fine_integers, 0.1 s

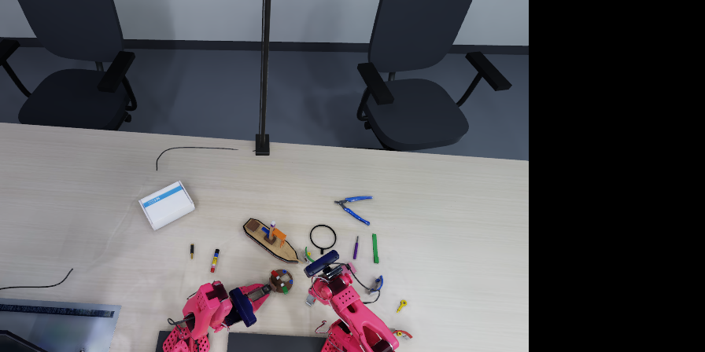R 107 -117 63, 13 8 -99, -54 -83 -14, 17. L 121 14 18, 50 -75 -43, -83 -56 0, 19. Camera -105 24 878, 57 0 -82, 4 -100 3
10702,-11678,6296,-28986,8697,-1582,1713,12060,1407,1827,20285,-10845,12827,1932

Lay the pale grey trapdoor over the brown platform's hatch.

10710,-11790,4437,-29920,8981,-402,1726,11974,1501,1673,20288,-10821,12814,0
